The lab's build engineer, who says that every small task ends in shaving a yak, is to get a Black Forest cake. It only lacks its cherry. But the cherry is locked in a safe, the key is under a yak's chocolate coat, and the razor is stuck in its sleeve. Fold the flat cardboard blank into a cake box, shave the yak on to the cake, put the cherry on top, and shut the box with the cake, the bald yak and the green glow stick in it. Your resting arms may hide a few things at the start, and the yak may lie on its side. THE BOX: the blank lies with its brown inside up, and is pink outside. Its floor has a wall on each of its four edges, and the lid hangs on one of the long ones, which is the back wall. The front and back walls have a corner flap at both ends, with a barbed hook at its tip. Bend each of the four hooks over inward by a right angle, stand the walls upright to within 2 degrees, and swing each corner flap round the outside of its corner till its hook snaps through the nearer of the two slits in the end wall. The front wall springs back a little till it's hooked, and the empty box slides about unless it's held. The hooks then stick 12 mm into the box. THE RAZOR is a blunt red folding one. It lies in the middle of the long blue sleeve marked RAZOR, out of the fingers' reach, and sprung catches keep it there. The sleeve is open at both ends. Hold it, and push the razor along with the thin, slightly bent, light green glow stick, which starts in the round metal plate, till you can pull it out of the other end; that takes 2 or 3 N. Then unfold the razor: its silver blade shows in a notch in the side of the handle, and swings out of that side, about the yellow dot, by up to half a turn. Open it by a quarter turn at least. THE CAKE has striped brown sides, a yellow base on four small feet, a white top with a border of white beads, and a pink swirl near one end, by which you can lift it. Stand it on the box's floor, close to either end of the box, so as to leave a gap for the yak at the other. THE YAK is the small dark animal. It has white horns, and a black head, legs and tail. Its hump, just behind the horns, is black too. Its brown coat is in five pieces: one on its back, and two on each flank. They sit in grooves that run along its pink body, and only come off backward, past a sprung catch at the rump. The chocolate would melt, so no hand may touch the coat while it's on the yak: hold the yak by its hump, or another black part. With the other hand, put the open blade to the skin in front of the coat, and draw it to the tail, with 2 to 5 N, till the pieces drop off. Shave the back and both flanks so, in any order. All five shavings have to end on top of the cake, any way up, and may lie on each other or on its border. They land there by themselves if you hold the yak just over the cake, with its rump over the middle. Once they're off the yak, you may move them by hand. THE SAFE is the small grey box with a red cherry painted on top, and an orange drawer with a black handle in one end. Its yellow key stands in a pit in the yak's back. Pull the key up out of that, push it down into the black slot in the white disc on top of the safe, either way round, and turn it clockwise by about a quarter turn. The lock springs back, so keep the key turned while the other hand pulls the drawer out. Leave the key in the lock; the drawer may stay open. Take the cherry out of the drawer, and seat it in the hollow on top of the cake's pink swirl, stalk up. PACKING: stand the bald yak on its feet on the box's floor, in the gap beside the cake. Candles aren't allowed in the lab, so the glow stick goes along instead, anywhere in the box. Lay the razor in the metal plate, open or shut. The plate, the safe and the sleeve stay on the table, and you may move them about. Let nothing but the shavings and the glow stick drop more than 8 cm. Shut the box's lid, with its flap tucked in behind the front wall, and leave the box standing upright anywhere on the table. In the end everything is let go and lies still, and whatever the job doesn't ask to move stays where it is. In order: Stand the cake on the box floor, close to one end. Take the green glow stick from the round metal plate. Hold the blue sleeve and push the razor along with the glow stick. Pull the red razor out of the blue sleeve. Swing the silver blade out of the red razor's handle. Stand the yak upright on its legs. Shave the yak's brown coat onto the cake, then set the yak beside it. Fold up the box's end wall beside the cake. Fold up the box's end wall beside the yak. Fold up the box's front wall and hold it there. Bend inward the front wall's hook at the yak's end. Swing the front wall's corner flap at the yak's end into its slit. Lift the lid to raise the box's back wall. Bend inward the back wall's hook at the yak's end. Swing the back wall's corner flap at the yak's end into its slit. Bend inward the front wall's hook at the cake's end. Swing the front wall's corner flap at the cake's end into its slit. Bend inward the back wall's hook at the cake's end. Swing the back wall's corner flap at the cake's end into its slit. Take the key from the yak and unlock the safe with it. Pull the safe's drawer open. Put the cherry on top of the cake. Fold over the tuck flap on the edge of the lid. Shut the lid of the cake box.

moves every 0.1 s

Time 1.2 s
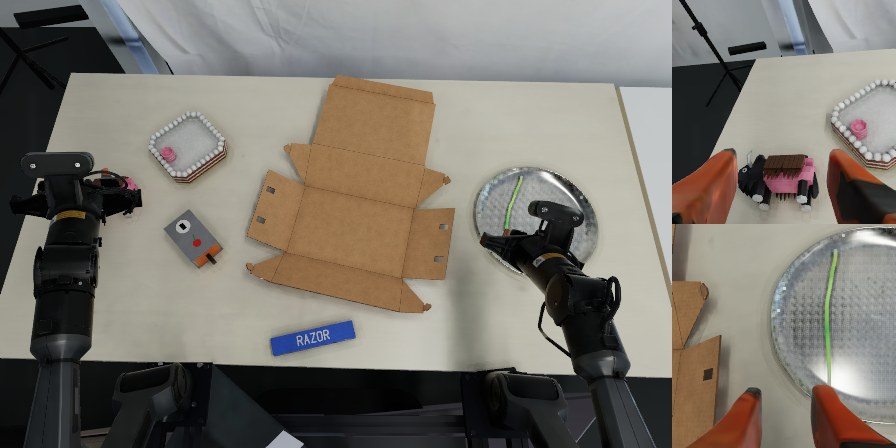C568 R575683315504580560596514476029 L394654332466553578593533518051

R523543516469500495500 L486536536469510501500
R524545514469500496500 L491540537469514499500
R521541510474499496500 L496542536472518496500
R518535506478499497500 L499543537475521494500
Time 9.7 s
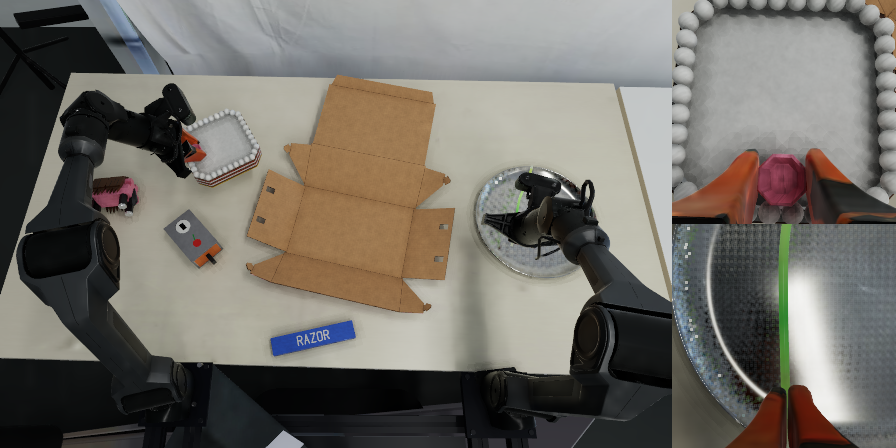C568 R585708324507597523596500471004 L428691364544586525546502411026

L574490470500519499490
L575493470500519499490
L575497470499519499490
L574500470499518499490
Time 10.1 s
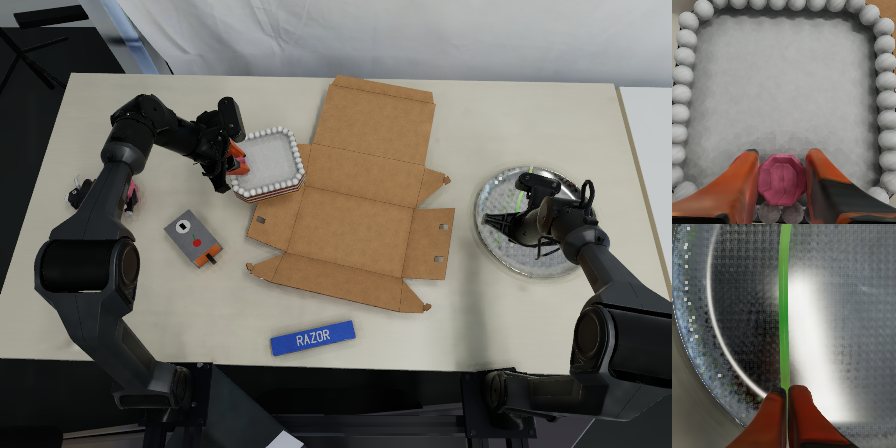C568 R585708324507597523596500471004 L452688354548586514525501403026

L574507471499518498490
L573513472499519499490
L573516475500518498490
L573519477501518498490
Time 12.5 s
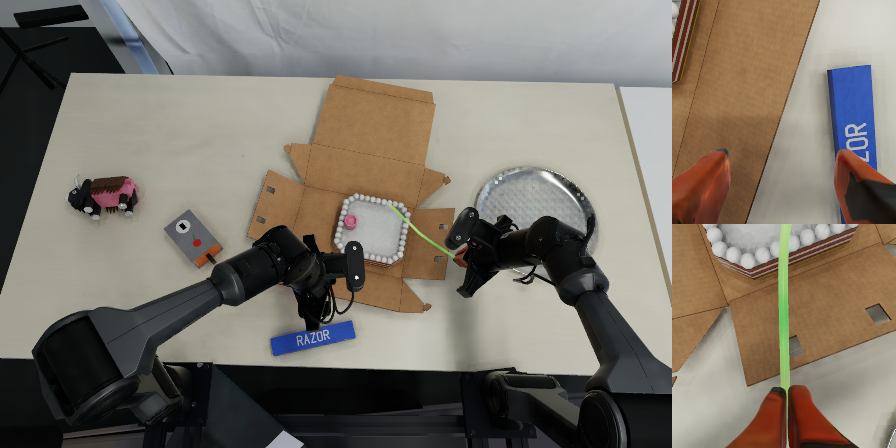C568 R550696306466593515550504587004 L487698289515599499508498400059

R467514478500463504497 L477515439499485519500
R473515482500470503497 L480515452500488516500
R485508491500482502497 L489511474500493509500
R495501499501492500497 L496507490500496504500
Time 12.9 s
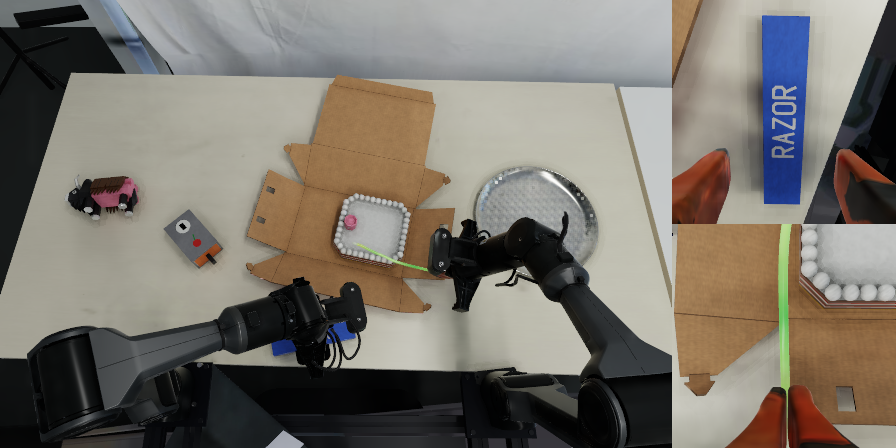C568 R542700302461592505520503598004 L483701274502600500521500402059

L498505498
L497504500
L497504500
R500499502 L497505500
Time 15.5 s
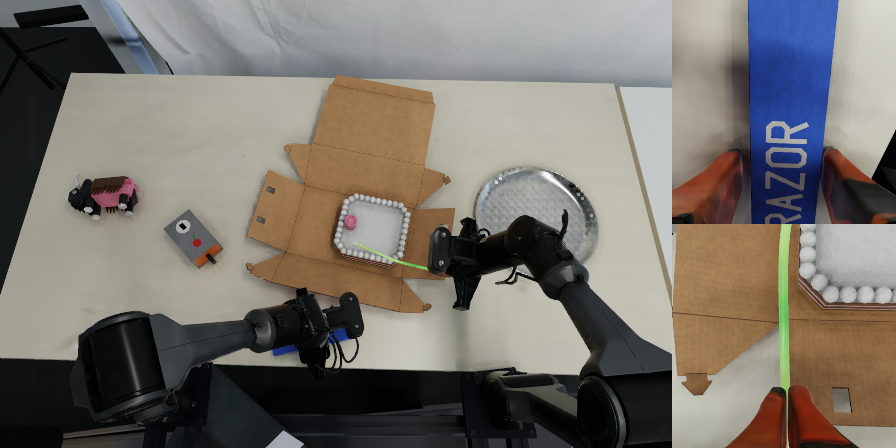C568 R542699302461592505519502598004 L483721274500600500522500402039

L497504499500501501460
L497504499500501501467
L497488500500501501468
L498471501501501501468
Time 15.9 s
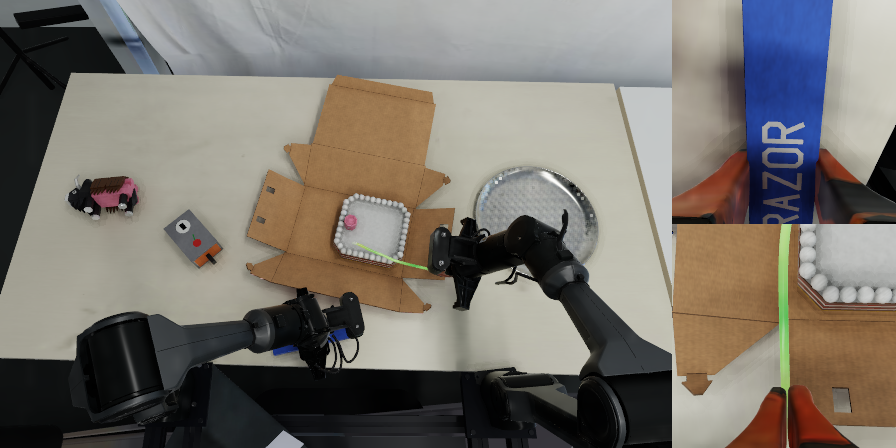C568 R542699302461592505519502598004 L483719275501600500522500402033

L497467501
L495473501
L494489499
L494501498
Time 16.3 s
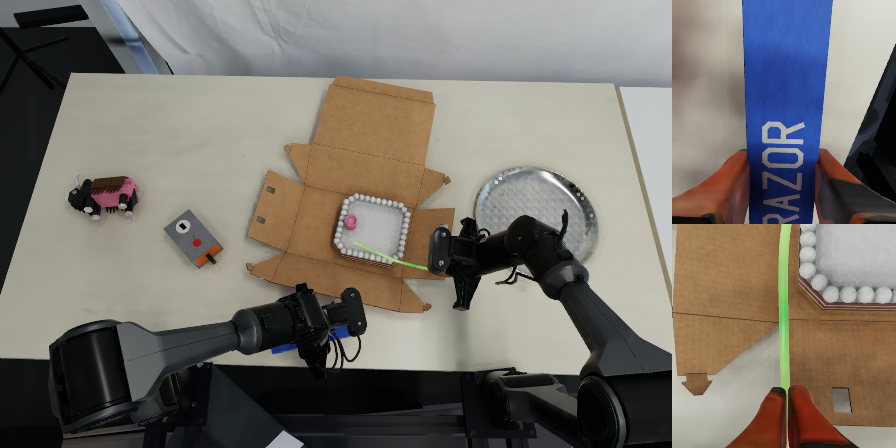C568 R542699302461592505519502598004 L483710274501600501522500402033

L495505499
L495505500
L494505499
L494504499
L495504499
L495504499
L495504499
L495504499
L495504499
L495504500
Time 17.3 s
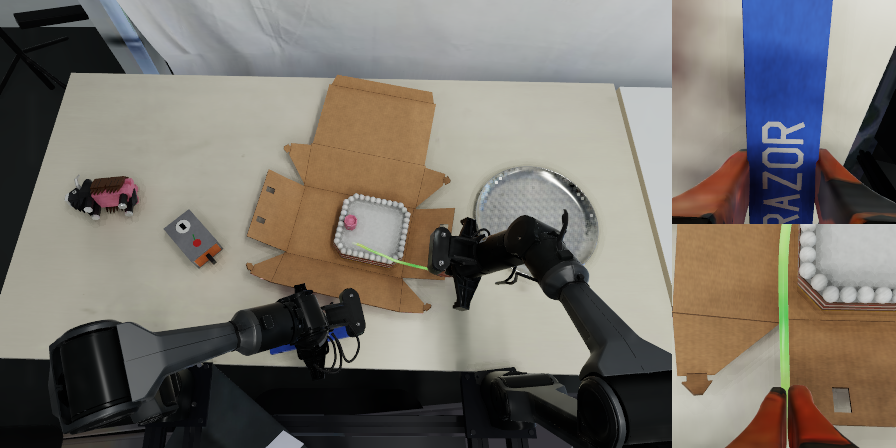C568 R542699302461592505519502598004 L482711274500600501522501402033

L497503500
L499502500
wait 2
L517482518506503490490
L534463536513505479490
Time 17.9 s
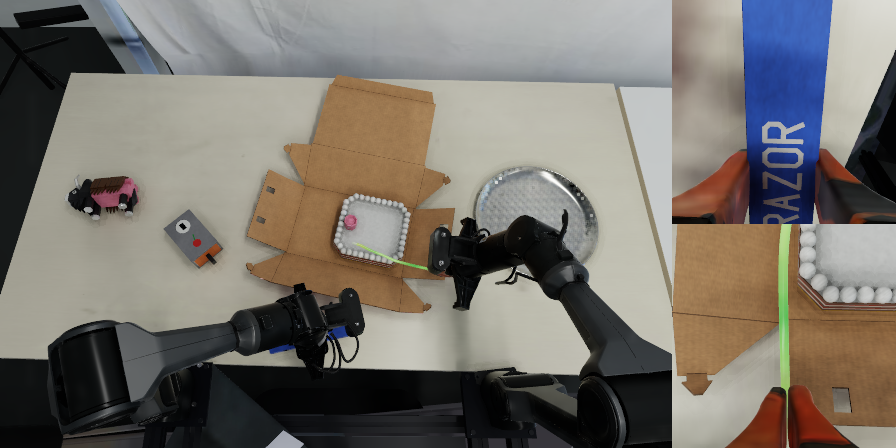C568 R542699302461592505519502598004 L484709276503600503521502402033

L543448548518507472490
L543443552521507470490
L536441552522506473490
L531439552523506475490
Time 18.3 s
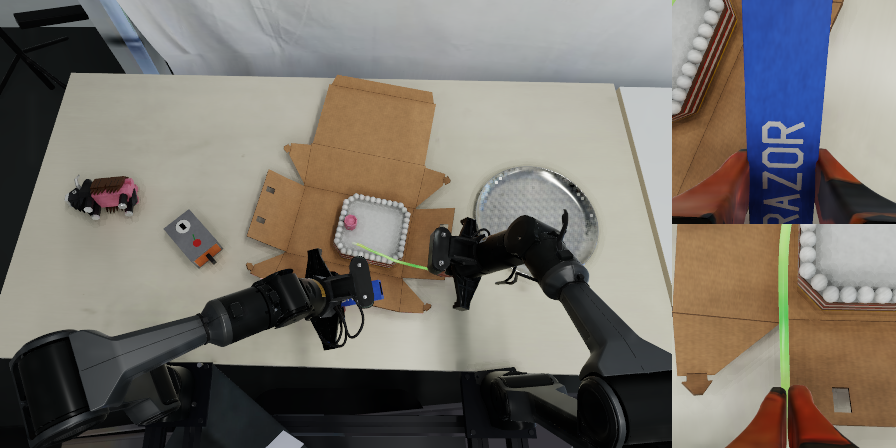C568 R542699302461592505519502598004 L496693291534592521517516403033

L525435553526505477490
L520432554528505478490
L512430553529504480490
L507427552531503481490
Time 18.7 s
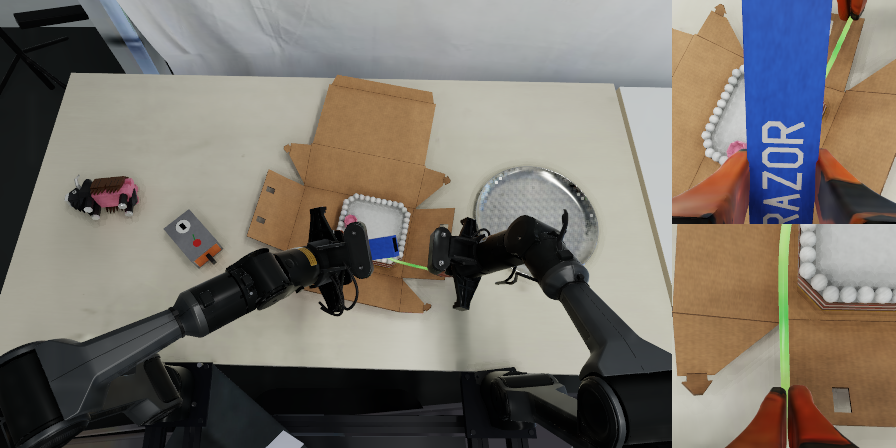C568 R542699302461592505519502598004 L502675308554573542518538409033

L498428550533503485490
L492429548534501487490
L487441539530500491490
L485453531526500493490
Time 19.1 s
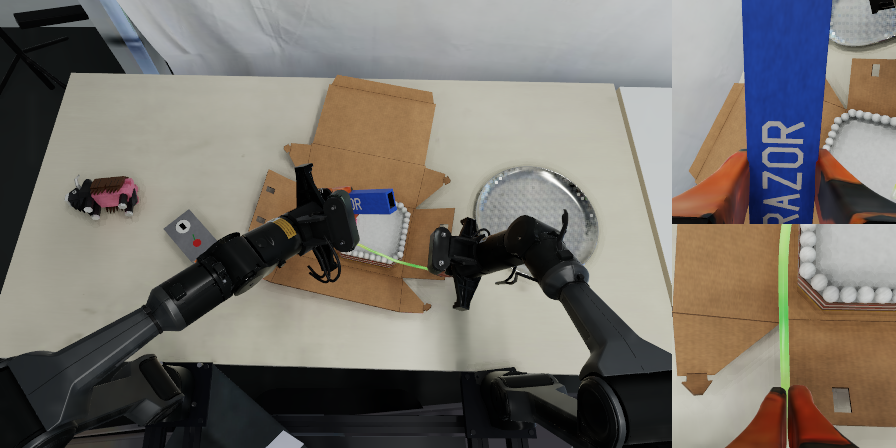C568 R542699302461592505519502598004 L500656322563549561523563426033

R487498508501501500497 L465447536536496497490
R474495515 L446436546548492499490
R467494519 L445444538545491501490
R466493519 L452458526539491505490
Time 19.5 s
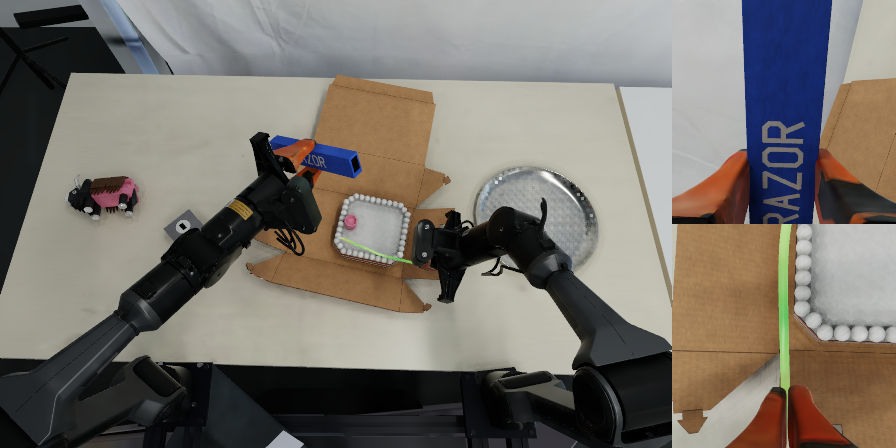C568 R534698306461592504518503598004 L485642335559518579525589461033

R465493517 L450485516532490511490
R464493516 L444503512531488517490
R464493516 L443527510525487521490
R464492516502502500497 L447543508519488523490
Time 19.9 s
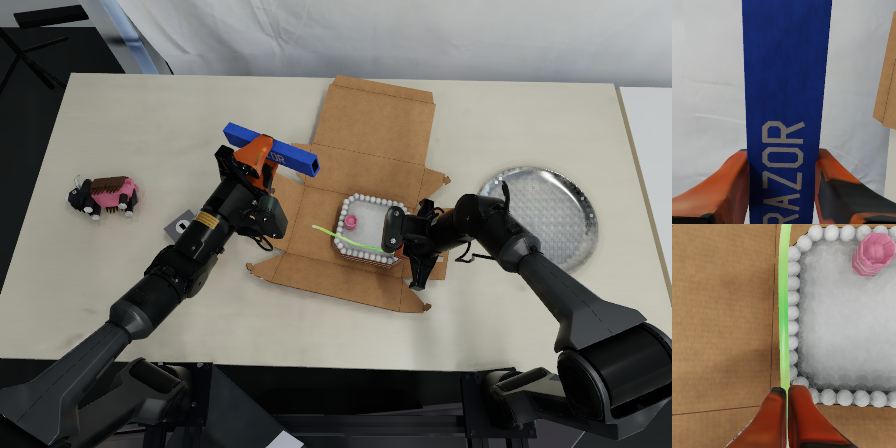C568 R522696311462592504518504598004 L468648339547504588509599490033

R467493514 L455553504511490521490
R470493512 L461559502505492520490
R481496508 L469562498498494517490
R491497505 L475564496494496515490
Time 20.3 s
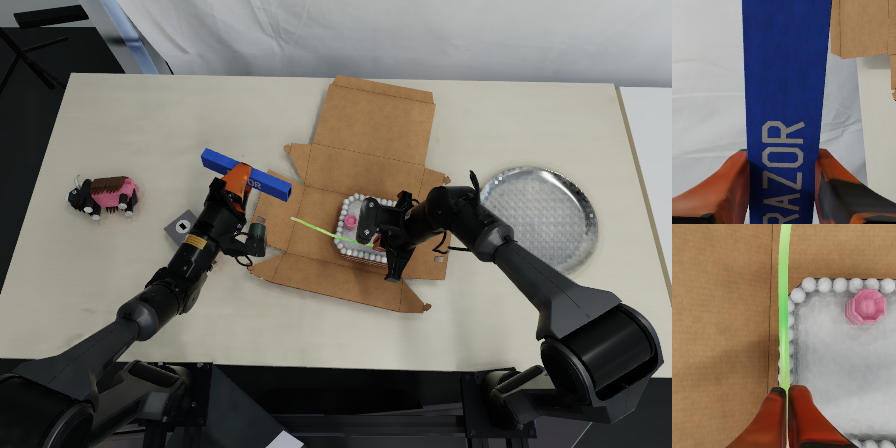C568 R513694313462592504519503598004 L455670339538513592486599491033

R497498503501501501497 L480558496492497512490
R499498502 L482551496493497511490
R500498502 L488526500497498506490
R500498501 L494505503501498502490
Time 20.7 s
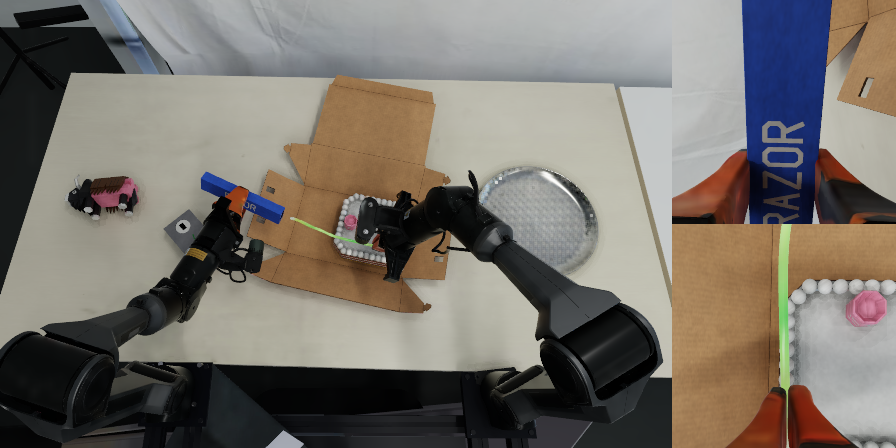C568 R513694313462592504519503598004 L450686337534526590475595482033

R500498501 L497494505503498499490
R500498501 L498494504503499499490
R500498501 L497493505503498499490
R500498501 L497494505503498499490
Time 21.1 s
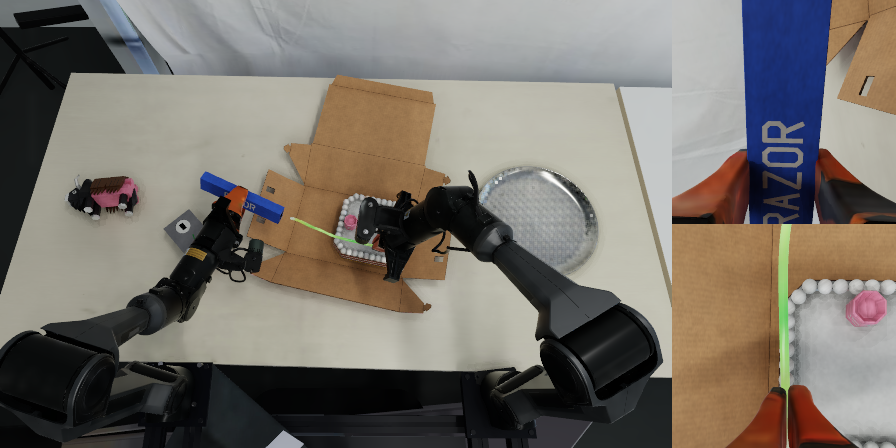C568 R513694313462592504519503598004 L450686337534526590475595482034

R500498501 L498494504
L497494504502499499490
L498495504
L498495504
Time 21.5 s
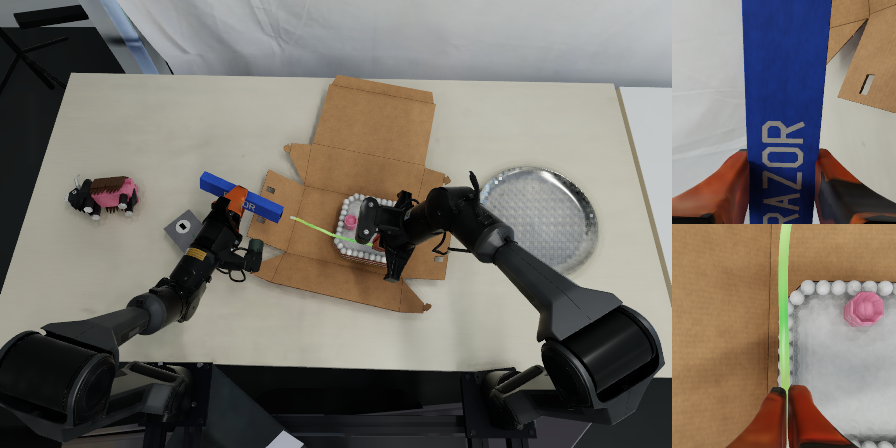C568 R513694313462592505520503598004 L450686337534526591475595482034

L498495504
L498494504
L498494504502499498490
L498495504502498498490
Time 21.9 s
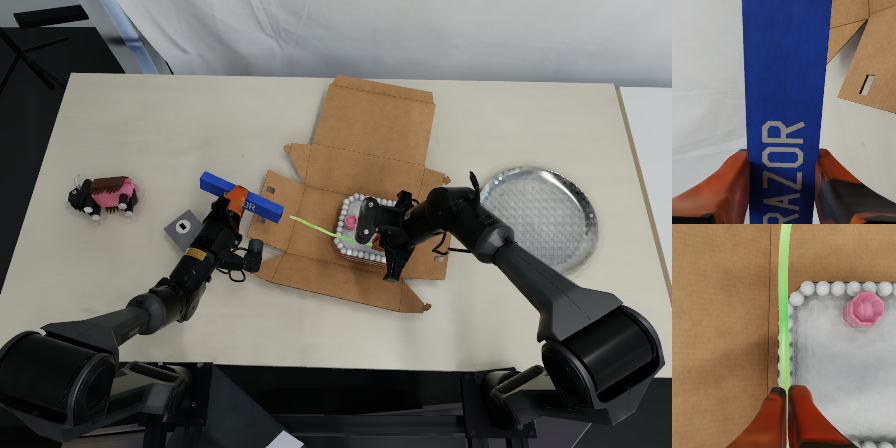C568 R513694313461592505520503598004 L450686337534526590475595482034

L498495504502498499490
L499494504
L498494504
L498495504
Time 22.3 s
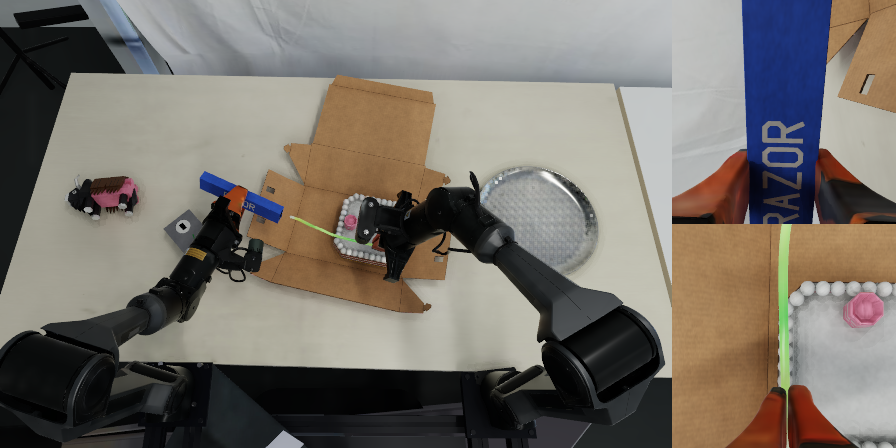C568 R513694313461592505520503598004 L450686337533526591475595482034

L500494503
L503492500501500500490
L504492499500500500490
L502492500
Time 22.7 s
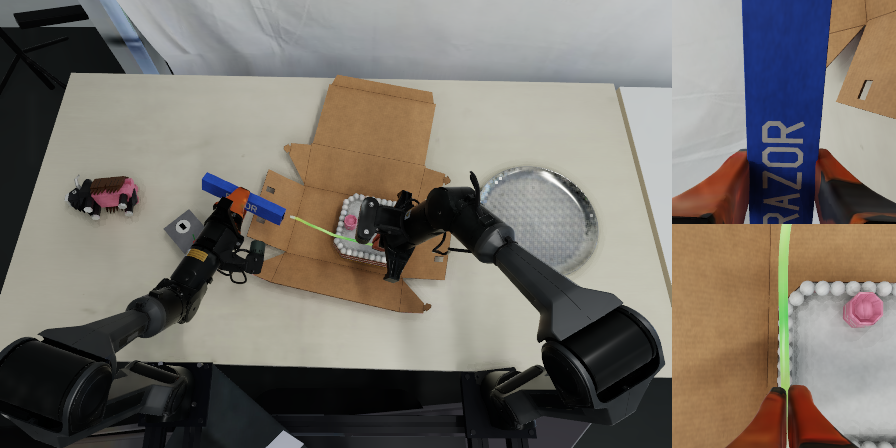C568 R513694313461592505520503598004 L451686336534527590474595481034

L500493502
L499493503
L499492504
L499492504
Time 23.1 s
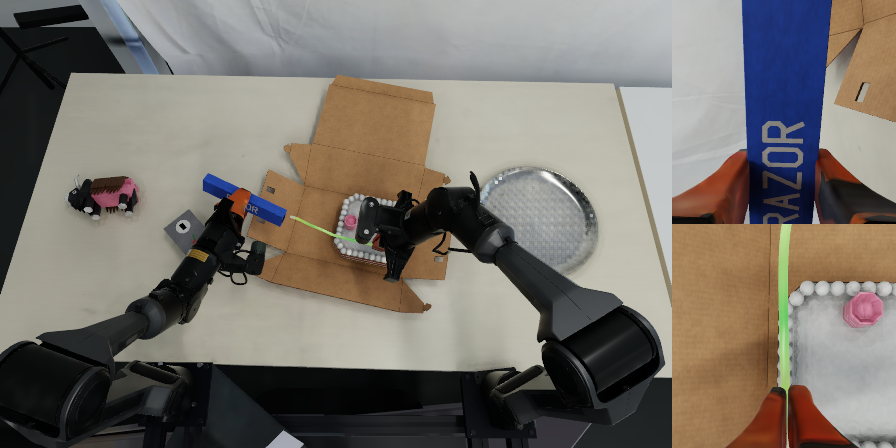C568 R513694313461592505520503598004 L451686336534528590474595480034

L498492504
L498492504
L498492504
L498493504
L498493504
L499494503
L498494503
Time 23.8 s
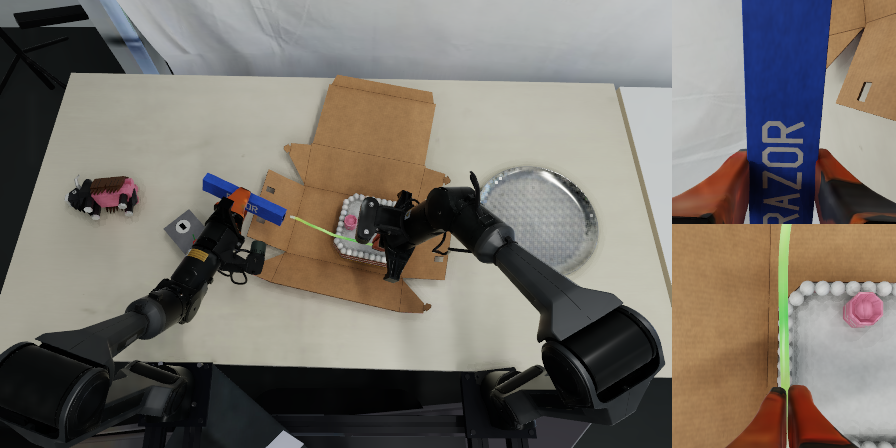C568 R513694313461592505520503598004 L451686336534528590474595481034

L498494503
L499494503
L499494503
L499494503
L499494503
L499495503
L499495503
L499495503
L499495503
L499495503
L499495503
L499496502
L499497501
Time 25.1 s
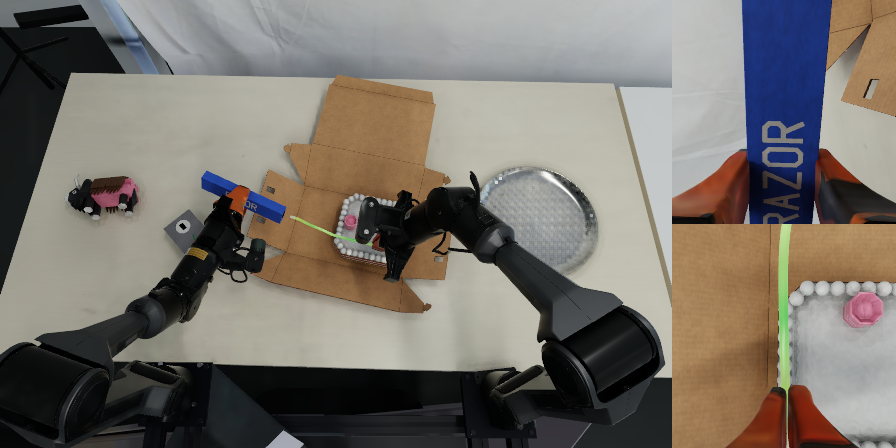C568 R513694313461592505520503598004 L451685337534527590475595481034

L500498501
L500498501
L500498500
L500498500
L500498500
hold
L500498500
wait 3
L506498499
L512498497
L515499496
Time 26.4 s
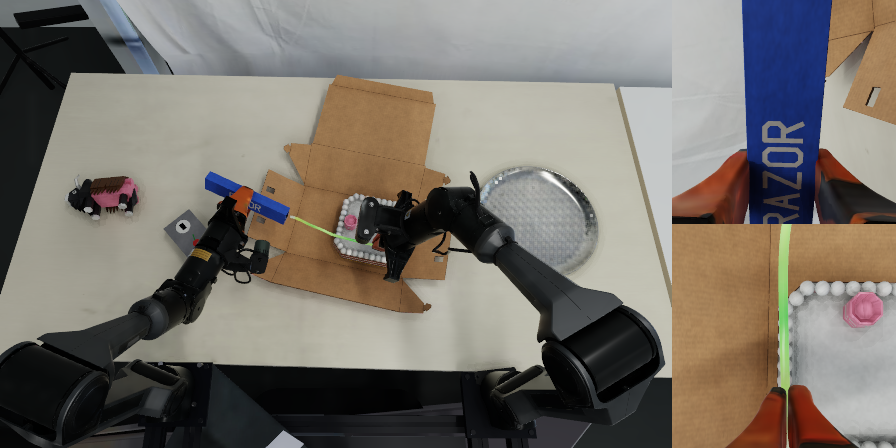C568 R513694313461592505520503598004 L454684336534526590475595482034

L514501497
L517501496501499499490
L521500496
R490499505 L522503494
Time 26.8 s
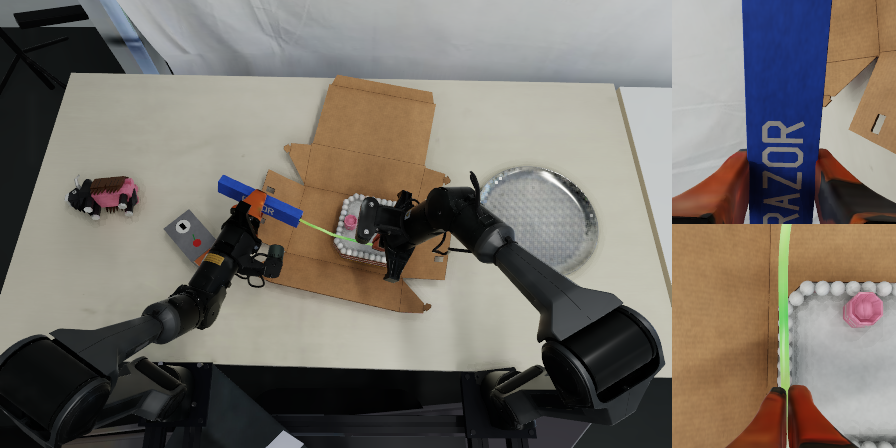C568 R513694313461592505520502598004 L460684334534525591476596483034

R480498509 L522505494
R472497510499499499497 L513506495
R469496509498499499497 L506505497
R470495508 L502505498
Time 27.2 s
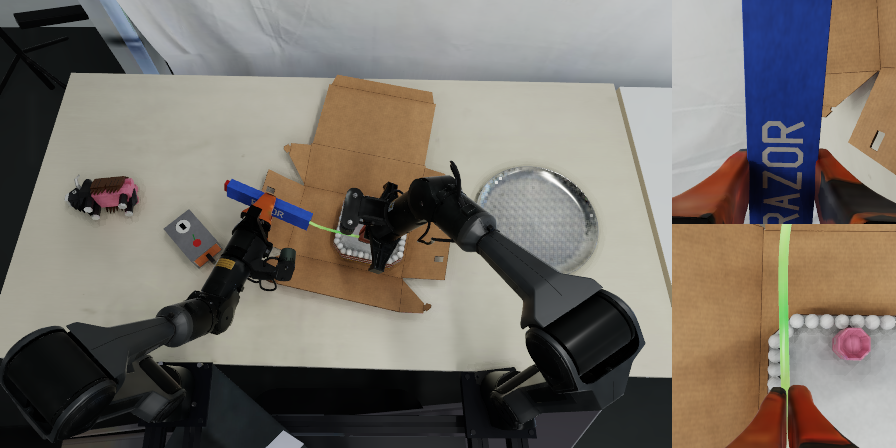C568 R506692317461592505520503598004 L464684332532524591477596483034

R472496507 L502506498
R481497504 L502506497
R489499501 L502506497
R516503492500500500497 L488506500497502502490
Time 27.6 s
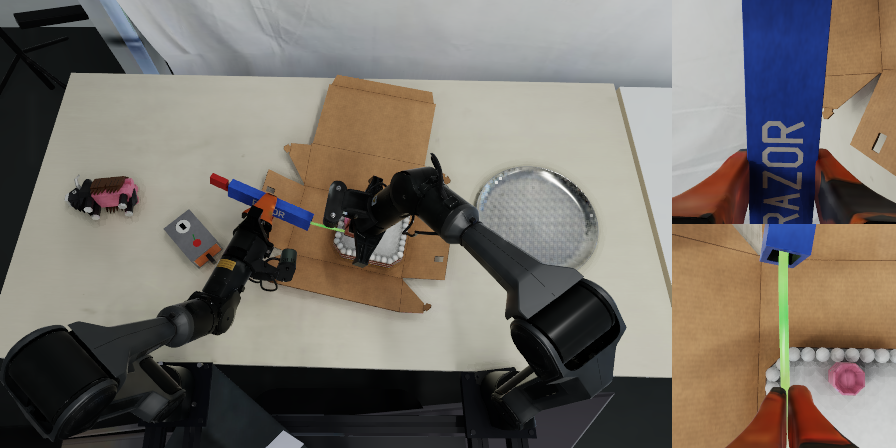C568 R501691319461592505520503598004 L464684332533524591477596483034

R538506486501501501497 L473506503496502502490
R548509483 L467504506496502502490
R545508484 L470503506497502501490
R526506490 L483501505499502501490
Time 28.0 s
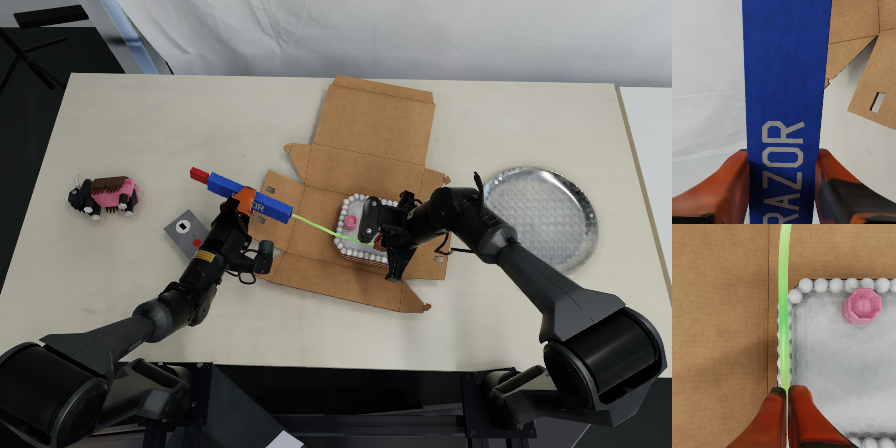C568 R515694313461592505521503598004 L454683336533525591476595482034

R511504495500499499497 L494501503
R501501499 L500502500
L500502500
L500502500
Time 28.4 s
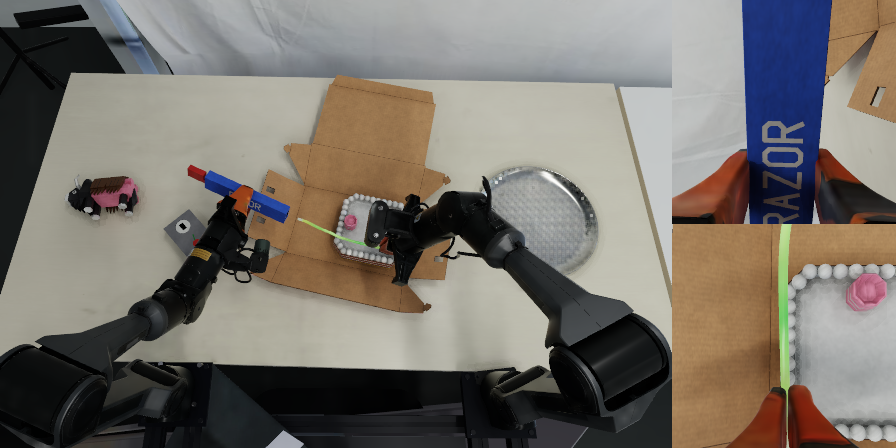C568 R517694312461592505520503598004 L453684336534526591475595482034

hold
hold
hold
hold
hold
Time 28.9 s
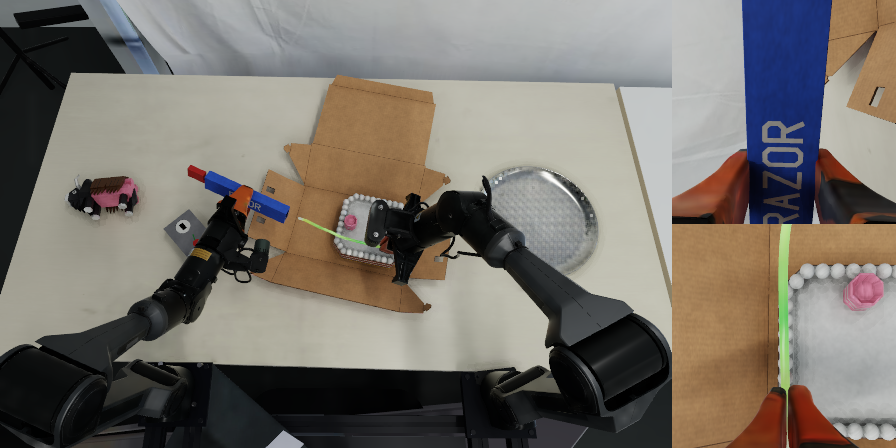C568 R517694312461592506521502598004 L453684336534526590476595482034

hold
hold
hold
R497524489499497492497 L500497496495495484490
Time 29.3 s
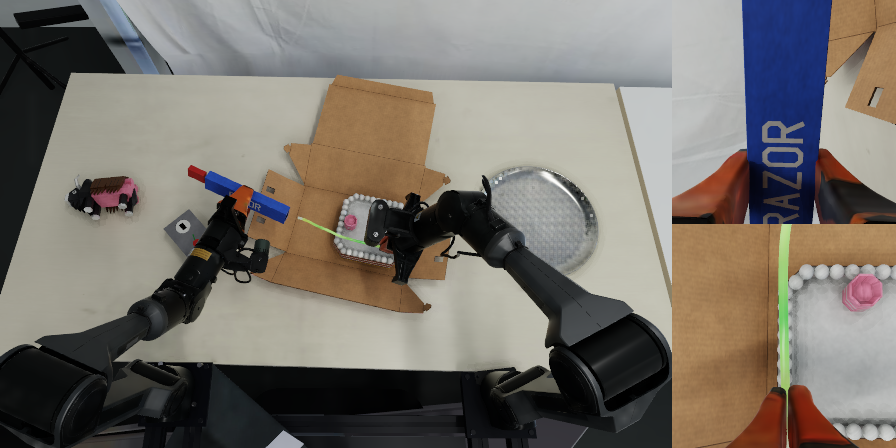C568 R516695312462592506520503598004 L453684336534526590477595481034

R494546478499495485497 L499493493489491468490
R495555477500496485497 L500492490485488457490
R498553482500497488497 L500494488484488454490
R498541492501499495497 L501495487483489453490
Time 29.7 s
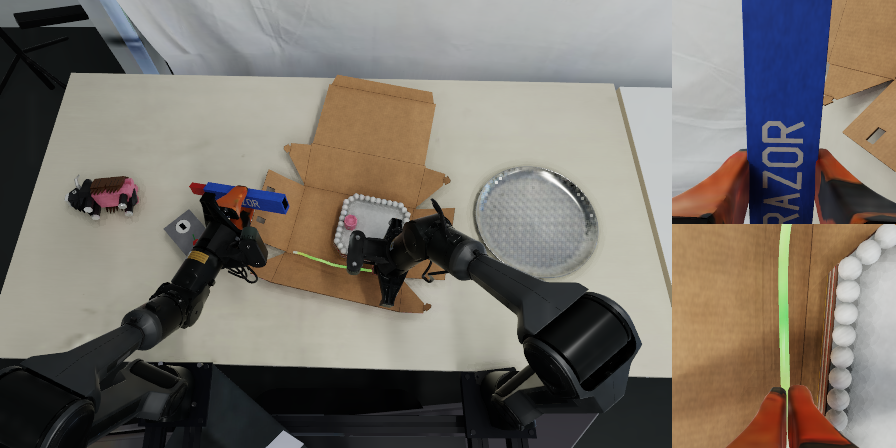C568 R514710305476597502515502599004 L453680334534525591522592467034

R498533497 L501495488483489453490
R499520499 L502495488483489453490
R500509500 L503495487483490453490
R500502500500501501514 L503496487482490453490
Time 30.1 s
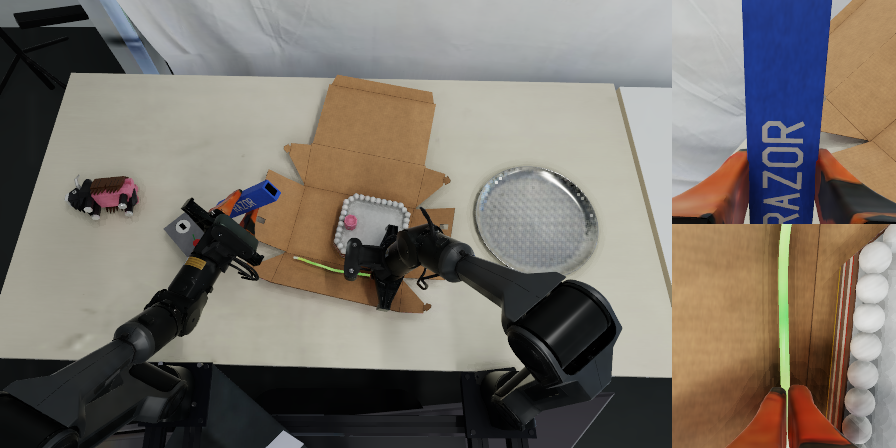C568 R514716305477597503515501599006 L454677330536523591568560458034

R501500500500501501511 L503496487482491453490
R500475500500500501506 L504496487481491453490
R500450501501500501500 L504496486481491453490
R491432496501505508526 L505496486481492453490
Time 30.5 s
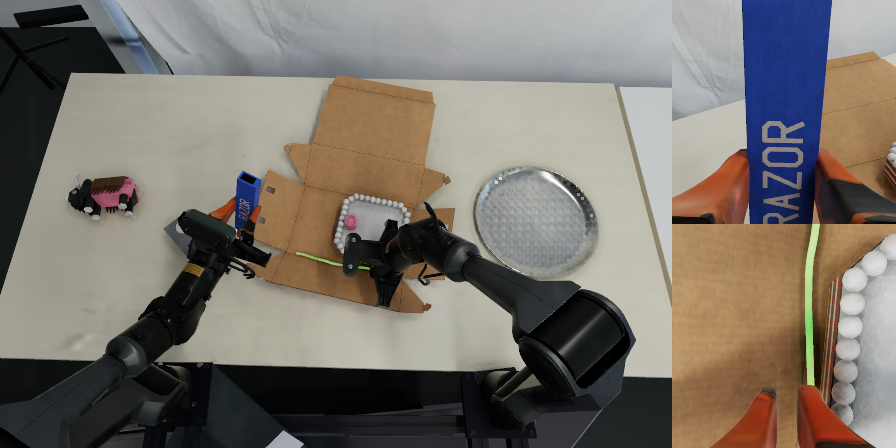C568 R512707305475597504514500599020 L456674327538522590591508459034

R484427490500510514526 L505496486481492453490
R478428484500513519513 L505496486481493454490
R474428482500515523500 L505497485480493454490
R471426484502516525500 L505497485479493454490
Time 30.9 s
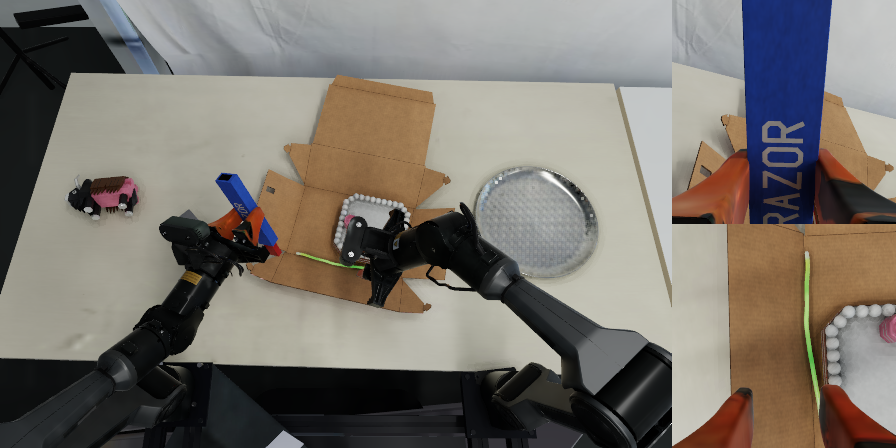C568 R505683302457590511528501596039 L458670322542520589584453472034

R469424488503517526500 L505497485479494454490
R471424489503516526500 L505496486479494455490
R473424491504516525500 L505495486479495455490
R473424490504516525500 L505495485478495455490
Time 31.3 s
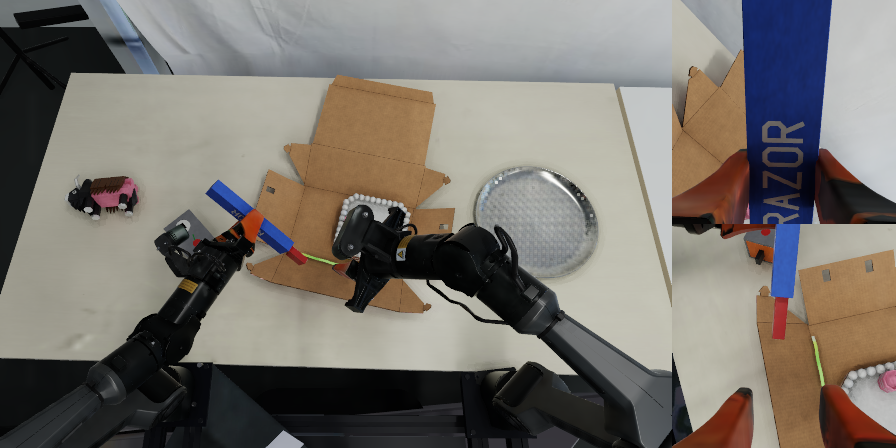C568 R495660297438575524543507590039 L460667318545519587549413493034

R474423489503517526500 L505494485478496455490
R479435491503514522500 L505494486477496455490
R484445494502512519500 L505493486477497456490
R491468498502507511500 L505493486476498456490
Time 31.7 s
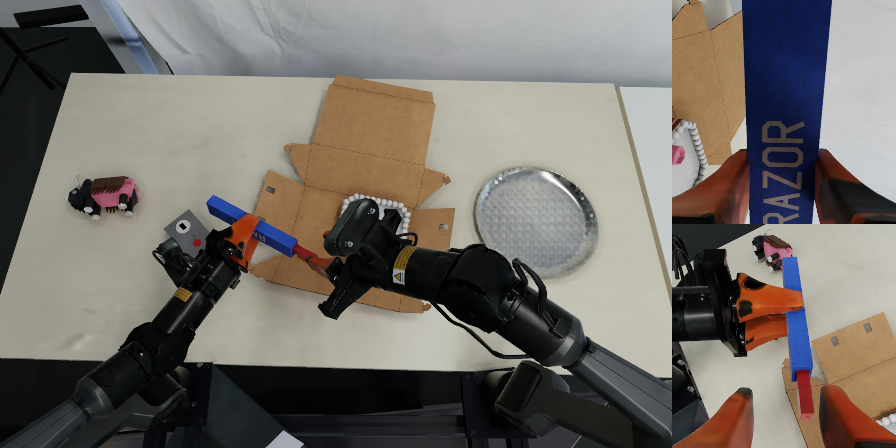C568 R488641294428559535554516583039 L461665313550517585500402519034

R496484500501504506500 L505492486476498456490
R499495501 L505493487479498462490
R500499501500500501500 L505493489482499469490
R501501502 L503495495490499481490
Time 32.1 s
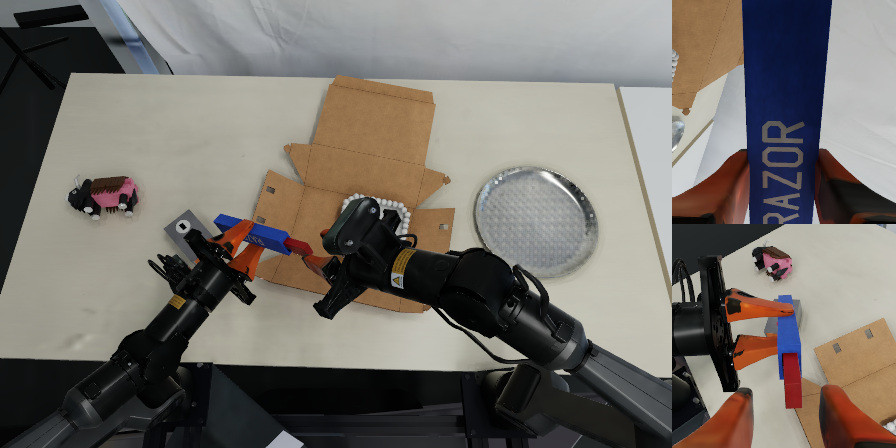C568 R487639294427558537555518582039 L462662310554515583461417540034

R501503501500500499500 L502497499496500491490
R501503501 L501497500
R501503501 L501498501
R500502501
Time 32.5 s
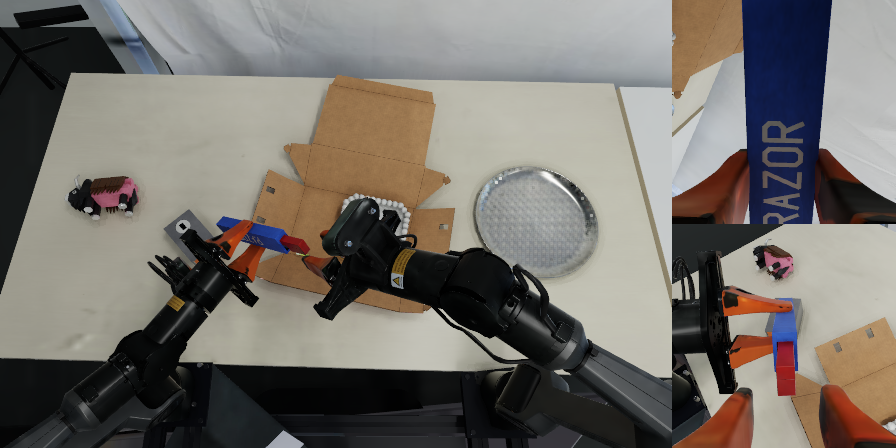C568 R487639294427558536555518582039 L463661309555513582456421542034

R500502501
R500502501
R501502502
R501502502
R500502501
R500502501
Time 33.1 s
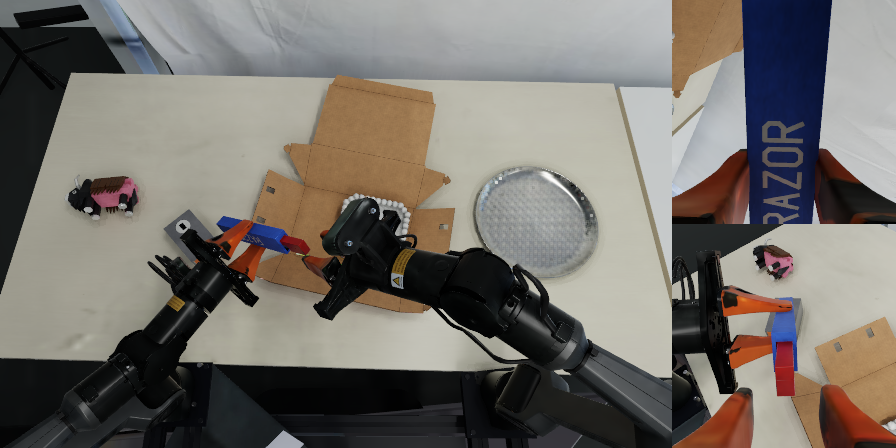C568 R487639294427558536555518582039 L463660309555513582456421542034

R500502501
R500502502
R501502502
R501502502
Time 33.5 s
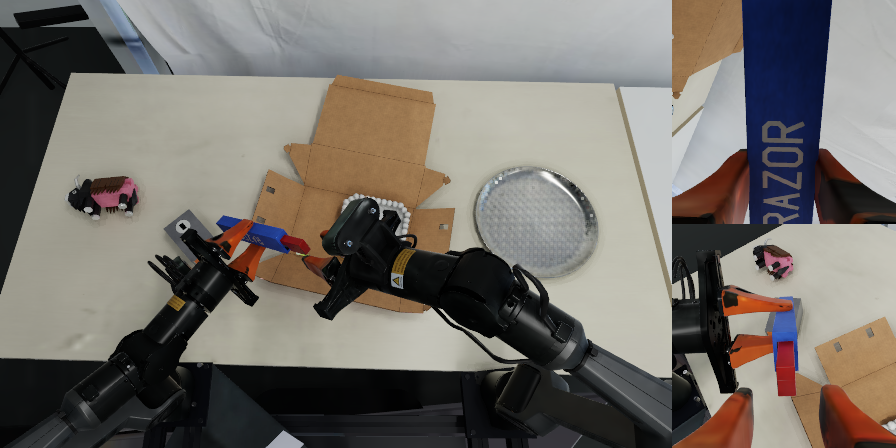C568 R487639294427558536555518582039 L463660309555513582456420542034

R490513506502499499500
R479524512504499498500
R473528515505499499500
R473526514505499500500
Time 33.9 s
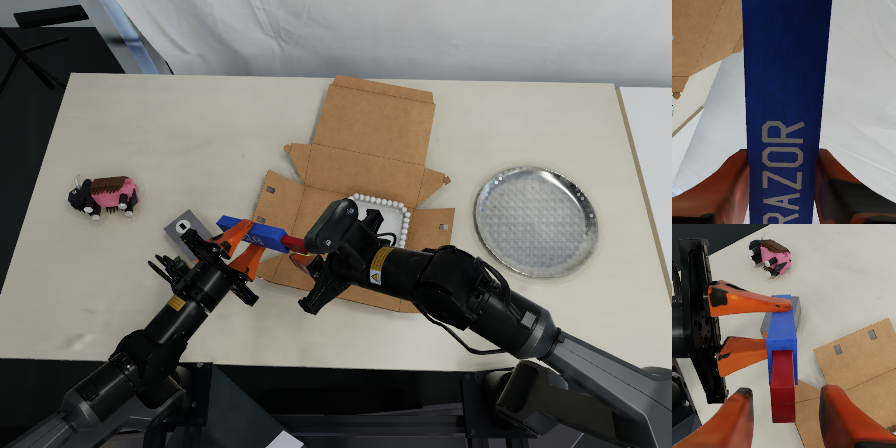C568 R481646297428559537555515582039 L463660309555513582457420542034

R483513510504499501500
R492503506503499501500
R498497502502500501461
R500495501501500502461
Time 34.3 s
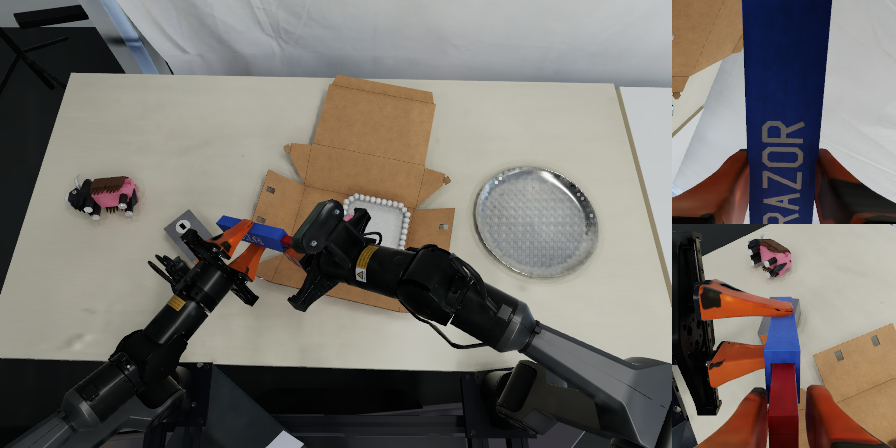C568 R478649298428559537554514583018 L463660309555513583457420542034

R500495501500501502477
R500494501501501502489
R512488496500501501489
R524483491500501500489
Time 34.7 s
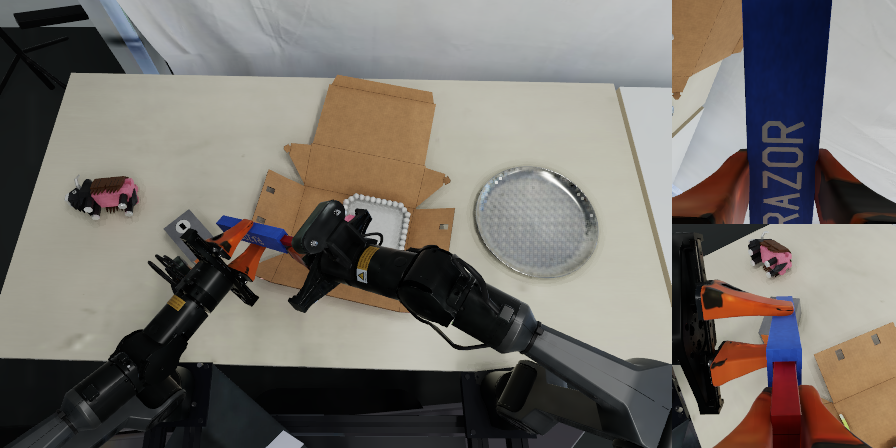C568 R480648297428559537554514583012 L463660309555513583457420541034

R531477487
R532475487
R531473487501501502490
R530470488502500503490
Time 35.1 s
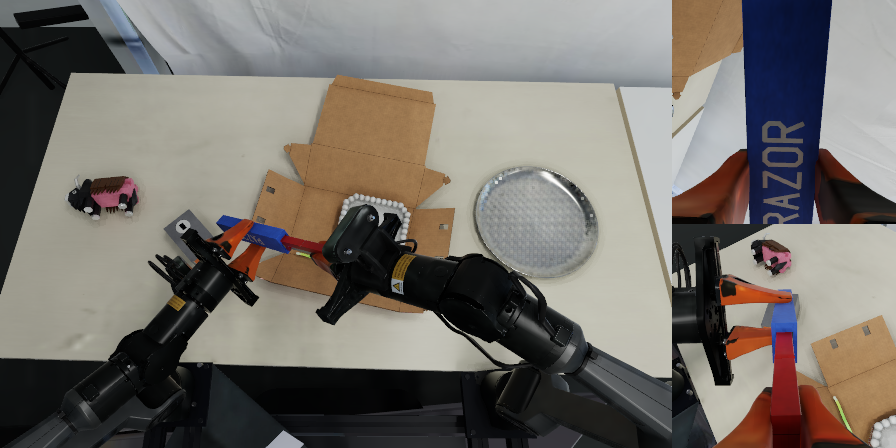C568 R489640293428559537554514583012 L463660309555513582457420541034

R527472488502500503490
R524474489
R515483493 L494503509500498510490
R508491497 L488506518500496521490
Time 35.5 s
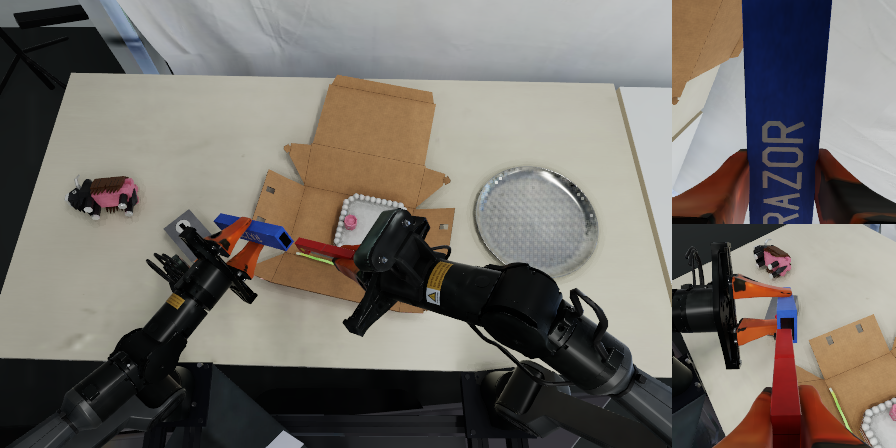C568 R496634289428558537554514583012 L461660311552515584459418540034

R502496500 L487496521502495522490
R501498502500500501490 L488486519504496519490
R500498502 L469502526497496532490
R500498502 L449525535488494546490
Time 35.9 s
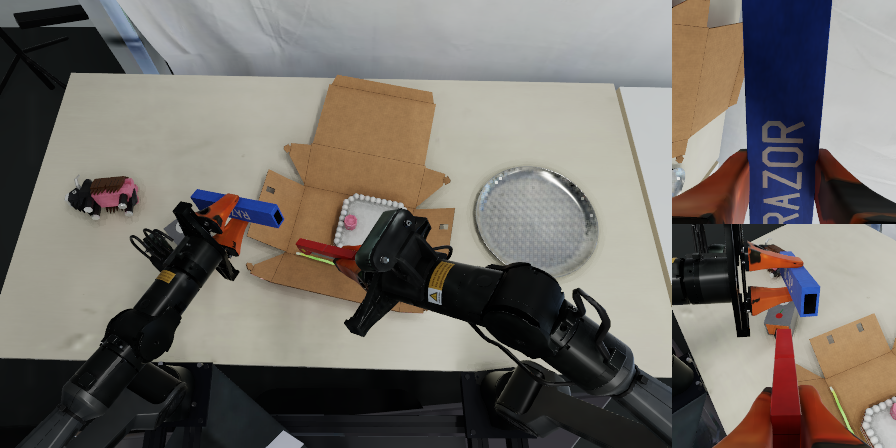C568 R496634289427558537554514583012 L453658321540526588482408535034

R494508508486508503490 L451539525483497545490
R487518514471515505490 L462539512484502536490
R484523518462521508490 L465543499481504528490
R484524518460523509490 L463548494478504525490
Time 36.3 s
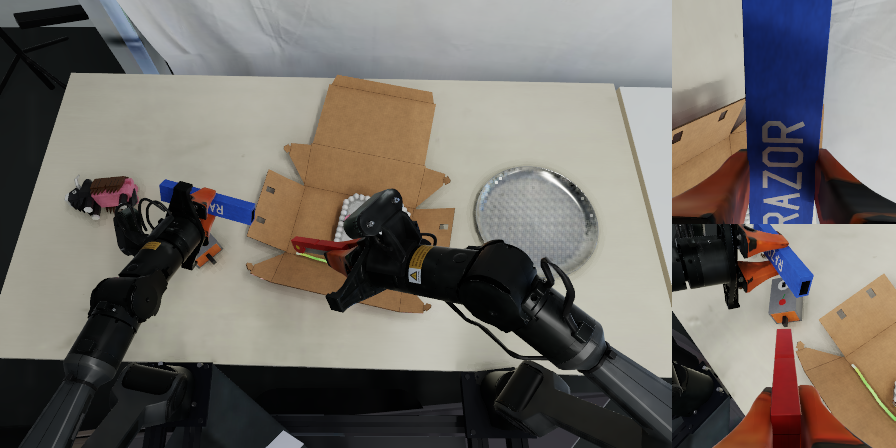C568 R492641293430565530565539565012 L438670326521554581519416551034

R486521518460524509490 L460553486474504522490
R487520519461524509490 L460555480473504519490
R488519519461525508490 L461557470470504517490
R488519520461525508490 L462558463468504515490
